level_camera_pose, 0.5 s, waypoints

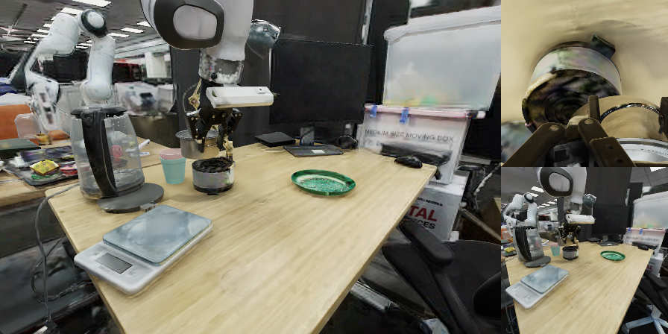R -96 147 596, -18 94 27, -80 2 -60, 48. Camera 293, 1 32 95, 100 -2 0
R476537399482594527420502440048

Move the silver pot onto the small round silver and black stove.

R482538411482595525418500442008
